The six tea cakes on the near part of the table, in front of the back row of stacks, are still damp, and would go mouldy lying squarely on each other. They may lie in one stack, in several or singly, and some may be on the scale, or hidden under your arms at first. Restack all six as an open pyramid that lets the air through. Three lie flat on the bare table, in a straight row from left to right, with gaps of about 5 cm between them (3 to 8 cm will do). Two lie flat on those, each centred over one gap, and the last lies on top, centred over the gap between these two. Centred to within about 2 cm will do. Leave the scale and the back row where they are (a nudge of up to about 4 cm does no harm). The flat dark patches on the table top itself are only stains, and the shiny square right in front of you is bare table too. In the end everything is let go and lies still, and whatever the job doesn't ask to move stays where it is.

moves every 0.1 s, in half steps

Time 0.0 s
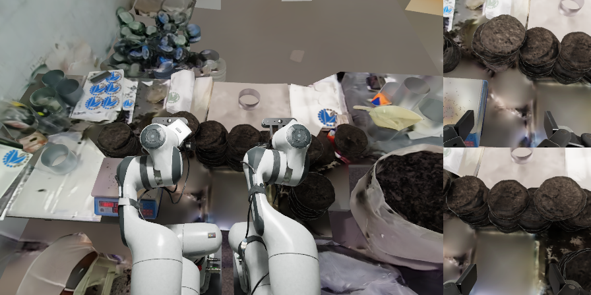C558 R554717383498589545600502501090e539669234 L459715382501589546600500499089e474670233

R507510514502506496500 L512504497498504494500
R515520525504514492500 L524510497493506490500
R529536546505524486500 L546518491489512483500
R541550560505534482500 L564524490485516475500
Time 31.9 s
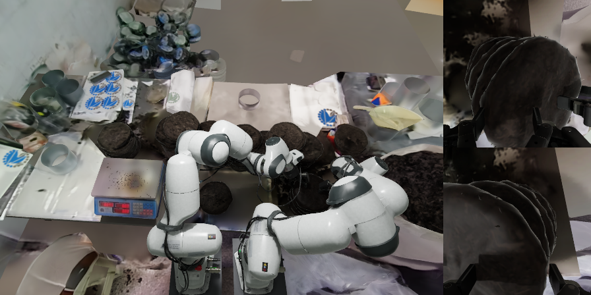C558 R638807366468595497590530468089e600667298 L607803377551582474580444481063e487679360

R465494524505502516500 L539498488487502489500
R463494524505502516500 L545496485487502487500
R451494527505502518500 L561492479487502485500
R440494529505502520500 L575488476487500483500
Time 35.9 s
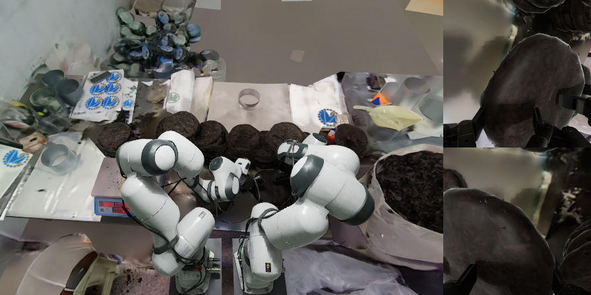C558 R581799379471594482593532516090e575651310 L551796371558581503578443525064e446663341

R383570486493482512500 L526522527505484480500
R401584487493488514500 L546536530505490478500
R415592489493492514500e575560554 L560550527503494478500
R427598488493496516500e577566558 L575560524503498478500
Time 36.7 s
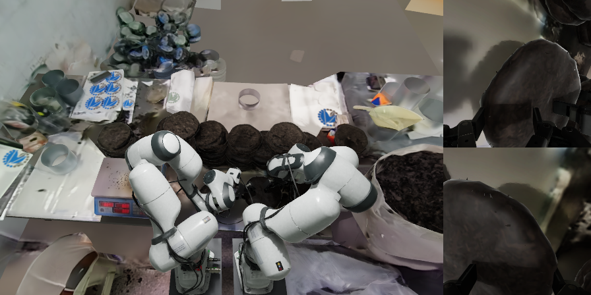C558 R573824379474594480592531525090e590665324 L543819372557581509576443530063e444685360

R423592482493500514500 L598566527505502480500
R423580480491500515500 L600554525505502480500
R421570478491500513500 L599544523505502480500
R421558476491500513500 L599534523505502480500
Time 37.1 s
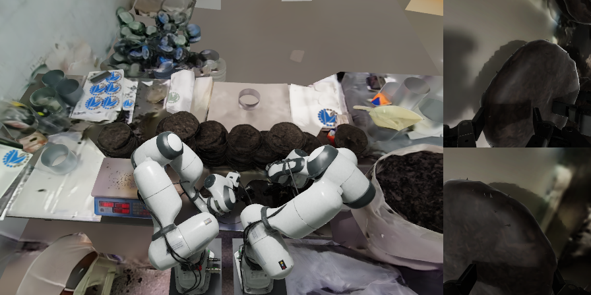C558 R573834379473594480592532524090e595673330 L543830372558581509576442531063e444697365

R418550474491500513500 L599526521505502480500
R418540472491500513500 L597518519505502480500
R416536473491500513500 L597514517505504482500
R416532471491498513500 L597510517505504482500
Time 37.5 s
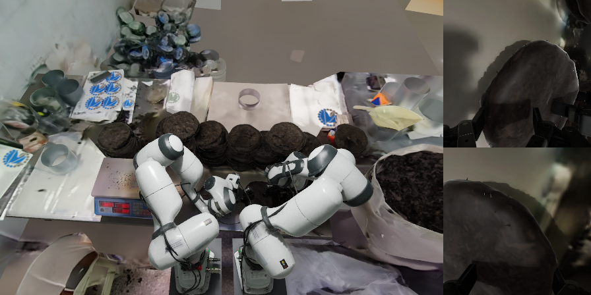C558 R573841380473594480592532524090e597678334 L543836373558581510575442531063e443705368

R416528471491498513500 L597508515505504482500
R416526471491498511500 L595506513505504482500
R418522470491498511500e497520526 L593504513505504484500
R422520470493498510500 L589502511505504484500
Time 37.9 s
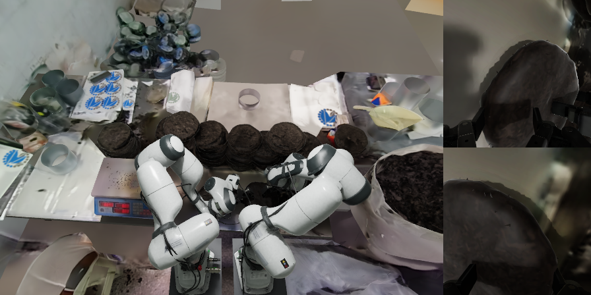C558 R573845380473594480592531524090e598681336 L543840373558581509575442531063e443708369

R424518470493500510500 L587502509505504484500
R426512470493500510500 L587498509505504484500
R428512472493500510500 L583498507505504486500
R430512474493498510500 L581500508505504486500
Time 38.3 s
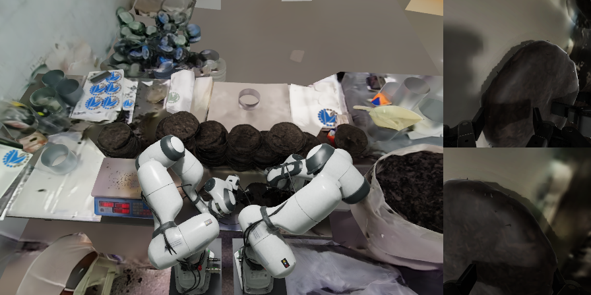C558 R573846380473594481592531524090e598682337 L543841373558581510575442531063e443710369

R432512474493498510500 L578500506505504486500
R432510474493498510500 L578500506505504486500
R432510474493498510500 L578498506503504486500
R432508474493498510500 L578498506503504486500
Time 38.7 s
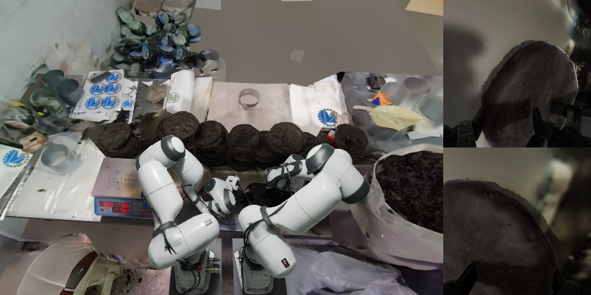C558 R573847380473594481592531524090e598683338 L543842374558581510575442531064e444711369

R432508474492498508500 L578498506503504486500
R432508474492498508500 L578498506503504486500
R432508474493498510500 L578498506503504486500
R432508474493498510500 L578498506503504486500
R432508474493498510500 L578498506503504486500
R432508474493498510500 L578498506503504486500
R432508474493498510500 L578498506503504486500
R449504483494498508500 L560502501501504490500
R465502490494498504500 L544506498502504492500
R490498501496498502500 L518510491498502496500
R513494509498498498500 L493514484496502500500
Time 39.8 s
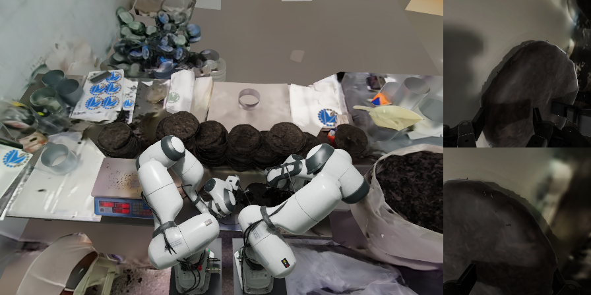C558 R573847380473594481592531524090e598683338 L543842373558581510575442531063e444711369

R515478509 L489500483
R516462507 L485484483
R510422501 L489440483
R506384496 L493400482496504500500e496380464
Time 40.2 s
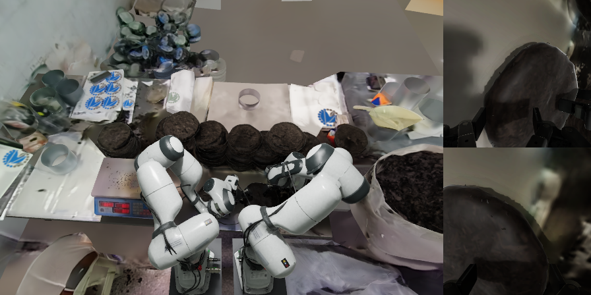C558 R575844383474595481592530525089e597680336 L542840374558580511575442532063e442708368

R503348490 L497362480494504502500e501334444
R505326480 L493344476494506504500
R518322467498502502500 L499342474494512508500
R532326458498506502500 L505350474495516512500
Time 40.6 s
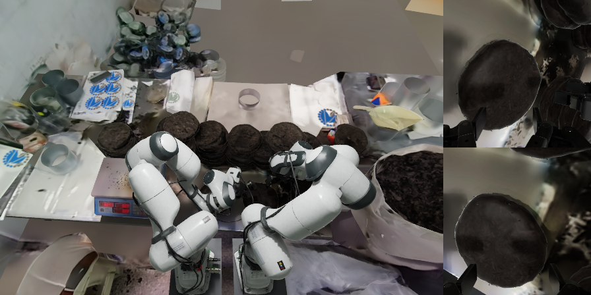C558 R577825386473595481592531523089e592668327 L545820375561578510573439531063e441691361

R553342451498514504500e387386410 L519366479495522514500
R567354448500518506500e384402422 L533378486499524516500
R575374450500520506500 L546398493501526516500
R578388456502522506500 L554412501501526516500
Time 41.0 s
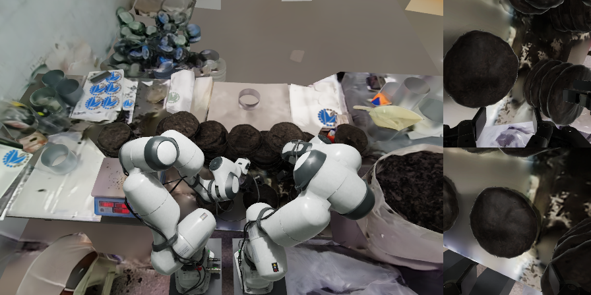C558 R589802381469594485594533513089e578654315 L553798372559581502579442520063e447666345

R572408462502522506500 L561428509503524514505
R566420470504522508500 L569434520503522512505
R565430478505522510500 L576442528502522508506
R563438482507522512500 L582446530502522506500e555476485
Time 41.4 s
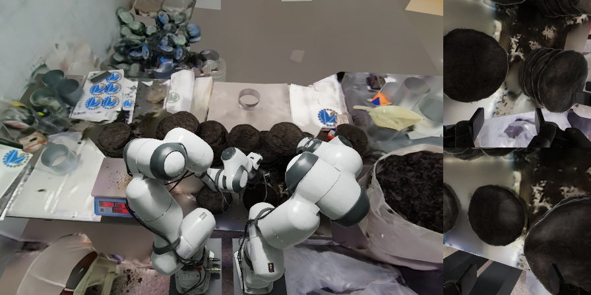C558 R601792376467594489594533501089e571649310 L561790372554584496584447509068e455657337

R567446482507524512495 L592454529504524506500
R573454482509524512495 L600458527504526506500
R575462482509526512494 L604468526506528506500
R577470484511526511500 L606474530506528506500
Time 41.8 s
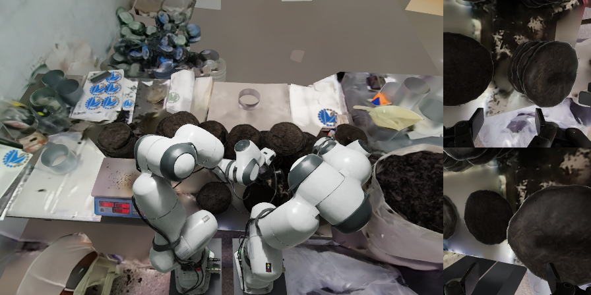C558 R613787372464593495593535489084e572649307 L573786374551585490586448497069e463656338

R575478486511526513500 L606480532508528506505
R574484490513526513500 L606484530506528506505
R574490494515526515500e549520483 L606486530506528506507
R574492496515528515500 L608488526504528506500
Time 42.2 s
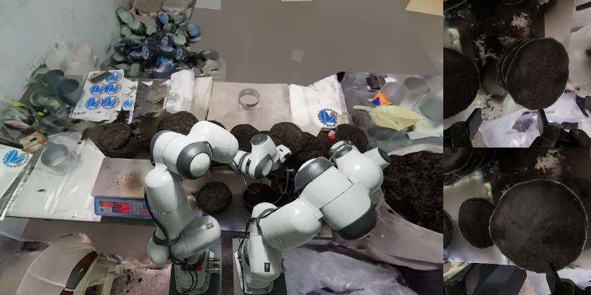C558 R626785367463593503590536477083e576651304 L586785376547588487586452482075e474658342

R572500496515528515500 L607496524504528504500
R570506498515526515500 L609506522502528502500
R562520503515522513500 L605528516500526500500
R554530505513520513500 L597544513496522498500
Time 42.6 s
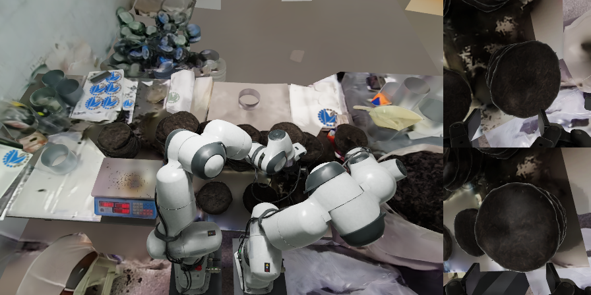C558 R637787363462592510586539468083e582653302 L597784378542590487584456469076e483660343

R539528510513516511500 L577548510494516498500
R527532515511514509500 L557556509492512498500
R517534517510510507500 L542556508492508498500
R513532517508508506500 L533554508492506498500
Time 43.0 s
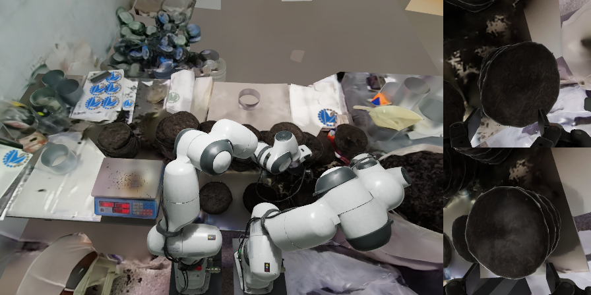C558 R642793362460590515583543464083e589658301 L604791379541590484582456464076e489667349

R509528516506506506500 L530548506492504498500
R509522514506506506500 L530542506494504498500
R509514512504504504500 L528532504496504498500
R509512512504504504500 L526528505
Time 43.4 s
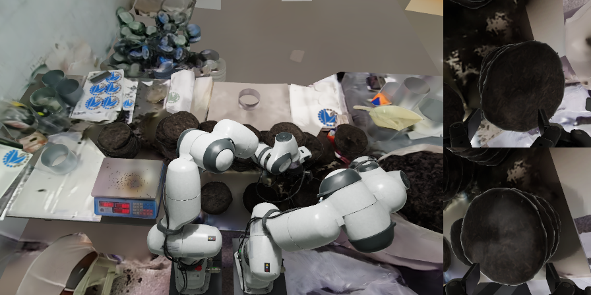C558 R642797363459590517582544463083e592660300 L605795379540590483582456464076e490670352

R507514512 L524528503
R505516512 L524532505
R505520512 L524536505
R505516510 L524534505
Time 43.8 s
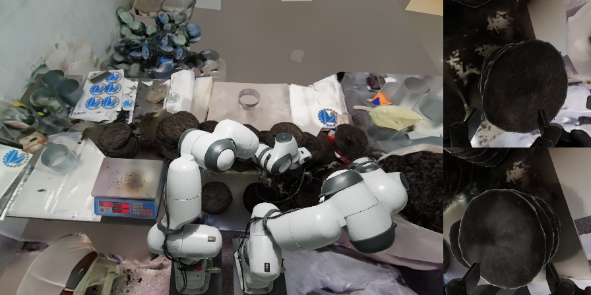C558 R642798363459589518581545463083e594661300 L605796379539590483582457463076e491671352

R505512510 L526528505496502496500
R504506508 L526522505496502494500
R504504508 L526518505496502494500
R506502508 L524518505
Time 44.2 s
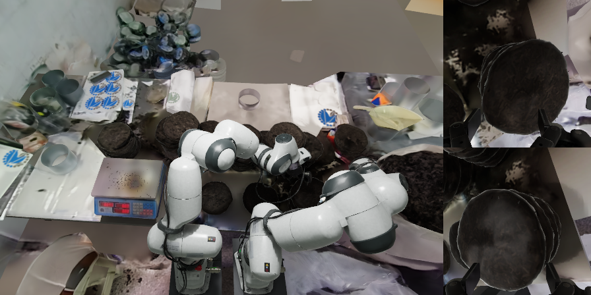C558 R642800363459589518581545463083e595662300 L605798379540590482582456464076e492672354

R506502508 L524516505
R504502508 L522516503e513522513
R502502506 L518514501
L510510501
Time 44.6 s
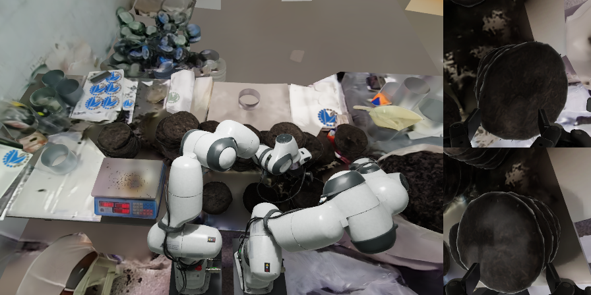C558 R643800364459589519581545463083e595662300 L608800380541589481581455463076e492674355

L504502500
L500494500
R498496498 L496492500
R498496498 L496492498
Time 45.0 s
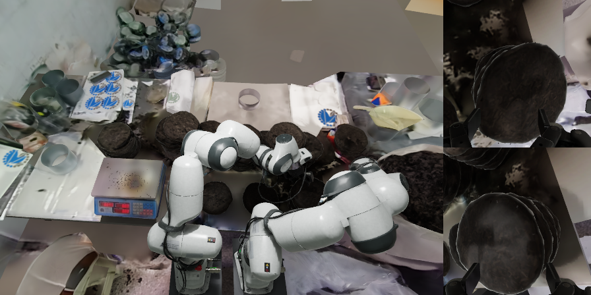C558 R643800364459589519581546463083e596663300 L609801380542589480581454463076e493676356

R496496498 L494494498
R498496498 L494494498
R498498498 L494494498
L494494498
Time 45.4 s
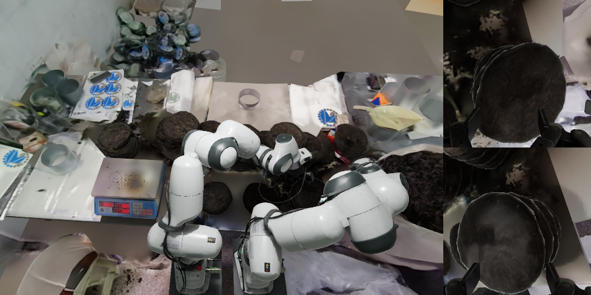C558 R643800364458589519581546463083e596663300 L609801380542588480581453464076e493676356

L494494498
L492496498
L492498496
L492502494
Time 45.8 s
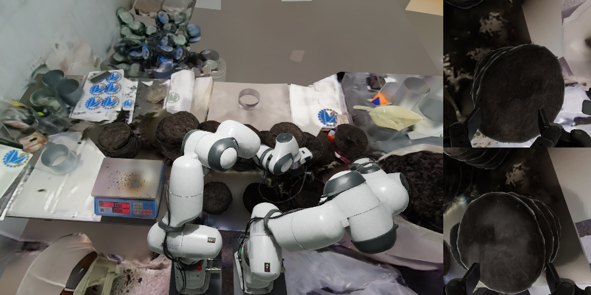C558 R643800364458589519581546463083e596663300 L609799380542589481581454463076e493675356

L492504494
L492504496
L496502498
hold
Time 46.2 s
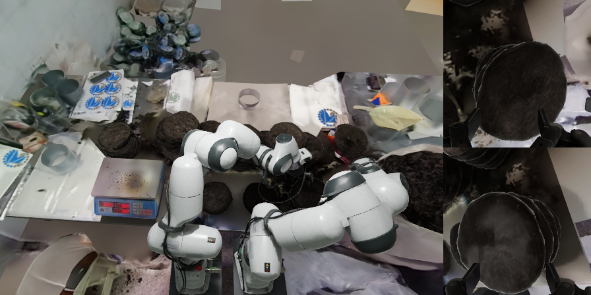C558 R643800364458589519581546463083e596663300 L608800380541589480581454463076e493675355

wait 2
R498512496500500498500 L500512502502500500500
R498524494498498496500 L498524502504500500500
R496544494 L500544504
R496562496498500496500 L504558504
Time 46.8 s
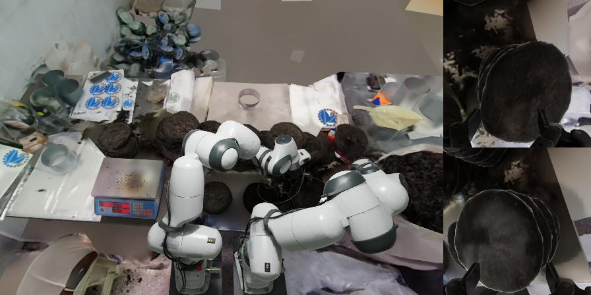C558 R643802363459589518581545463083e596663300 L607803380540590481582456463076e494675355

R498578504 L510570503
R503588510 L518580503
R505586510 L522582501
R505578512 L524580503500502494500
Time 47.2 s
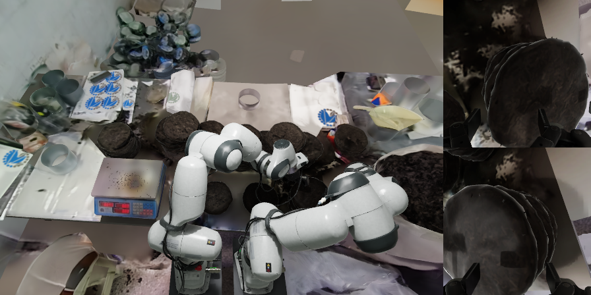C558 R642812363459590517581544462083e600667301 L605811380539590483583457464076e497678356

R505558512 L528562504500502494500
R503538512 L532546506
R497520512 L536530504
R493510510 L536522502500502496500
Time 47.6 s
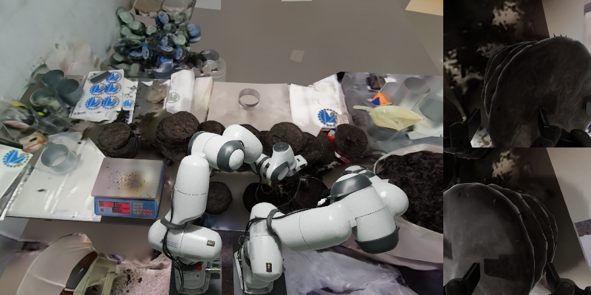C558 R641816363458589517581545462083e603670301 L606815379540590482583456464076e499681358

R491504513 L536520502
R487500513504502498500 L536520500
R483498515 L536522498
R477498515 L538522496
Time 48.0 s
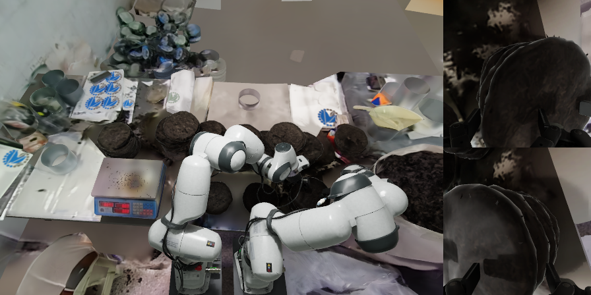C558 R640816364458589517581545463083e603670302 L608814379540590483582457463076e500681357

R473496516504504500500 L538522496498500494500
R471496516504504502500 L540520496496498494500
R473494514504504502500 L540520496496498492500
R473494514504504504500 L542520496496498492500
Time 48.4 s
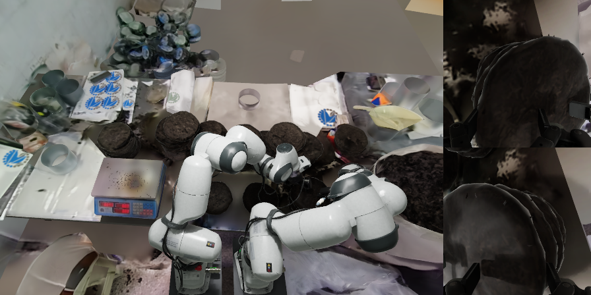C558 R638816365457589517581546463083e603670302 L610814378540590483582456463076e501682357

R465492516506504506500 L550518491495498490500
R457492518506502508500 L557514487495498488500
R443492523507502512500 L567510480493498486500
R426492530507500516500 L581506474493498484500
R420486530507500518500e490490505 L582498467491498482500
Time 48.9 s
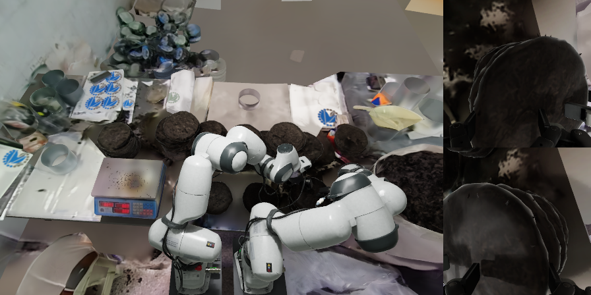C558 R637816366457589517580546463084e603670302 L611814378541590483581456463076e502682357

R414482531507500520500e490488505 L584488463491498482500
R414462531509498522500 L578466460489498483500
R415444529509496520500 L572444456487498483500
R415426527509494520500 L572424454487498483500
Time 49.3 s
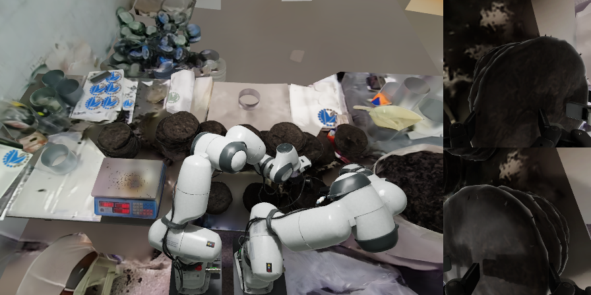C558 R637815366457588519579547461084e602669302 L611813377542589482581455463076e501682358

R417412525509492520500 L572410454487498483500
R415418527509492518500 L570412456491500484500
R413432527509492518500 L566418458491500486500
R411454527509494518500 L564434456493500488500
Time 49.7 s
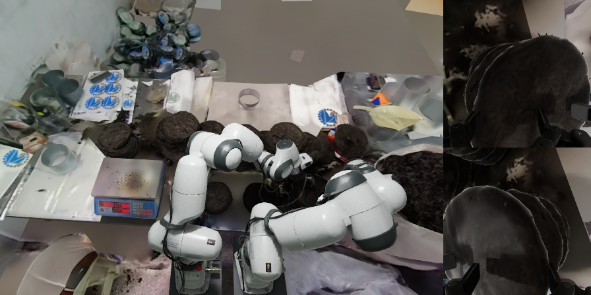C558 R638806366457588518579547462084e598664301 L612807377543588481580453464076e497679357

R409470525509494518500 L564448456493498488500e508496494
R409480525509494520500 L564458458491498488500
R411484525509494520495 L566460458491498488500
R413484525509494520500 L568462462493500486500
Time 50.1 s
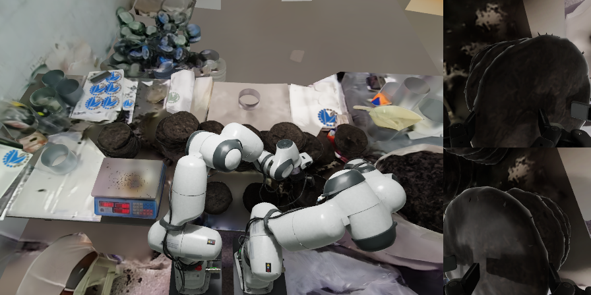C558 R638805366457588518579547461082e596663301 L611806377543588480581453465076e497678356

R413482527509494518500 L570460464493500486500
R413484529509494518500 L572460464495500486500
R413482529509494518500 L572460464495500486500
R413482529509494518500 L572460464495500486500
R396482532509492518500 L554456465495498484500
R380482533509490516500 L536454464495498484500
R356484534509488514500 L510456469497494484500
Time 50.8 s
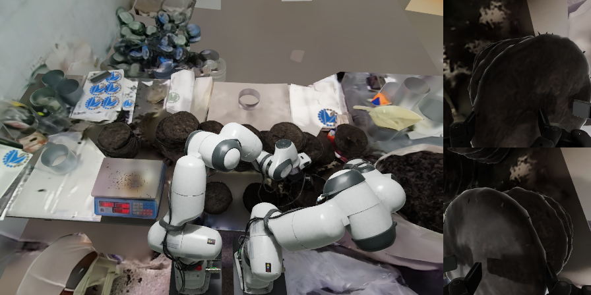C558 R635805366456588518579548462080e596663301 L608806376542588480582453466076e495677356

R340486533509486514500 L493456474499492482500
R353486526507488514500 L511456473499494482500
R351488520505486514500 L507456474501496482500
R351490516503486512500 L505456476501494484500
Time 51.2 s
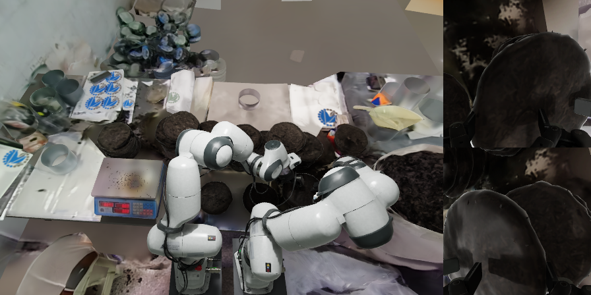C558 R625805369455588517581548466080e592660303 L597807377543588482583453469076e488674356

R345492519503484512500 L497456480501494484500
R337492517503484512500 L487456483501492484500
R359490514503486512500 L511454483503496484500
R358490512503486510500 L511452485503496484500
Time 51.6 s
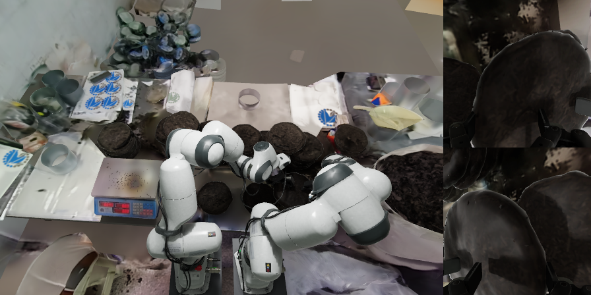C558 R613805370454588515582548469080e588657304 L585807377543589483584454473076e481670355

R358492510501486510500 L509452485503494484500
R350492510501484510500 L499452488503494484500
R342494511501484510500 L487452491503492484500
R338494511501482510500 L484454493503492484500
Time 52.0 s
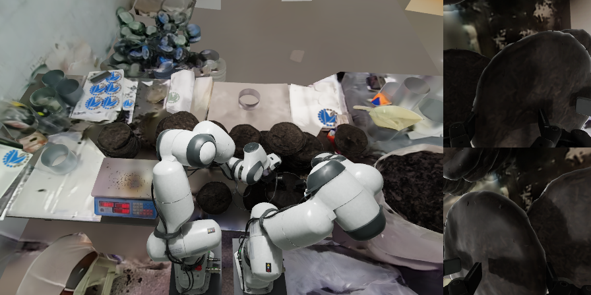C558 R602805372453587513583548473080e584655306 L573807377544589485586454477076e474668353

R340494507500482508500e432468532 L484454493505492484500
R342494505500482508500e430470532 L486454495505494484500
R346494503500482508500 L488452495505494484500
R346494501498482506500 L488452499505494484500
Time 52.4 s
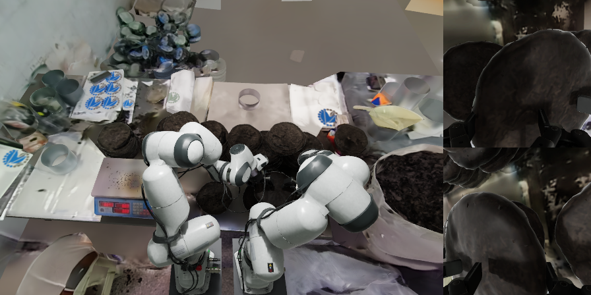C558 R590805374452587511584549477080e579652309 L561808377544589487587454481076e465665350

R348494498498482508500 L488452501505494484500
R348496496498482508500 L488452505507494484500
R348498496498482508500 L488452507507494484500
R348500496498484508500 L491456511509494483500
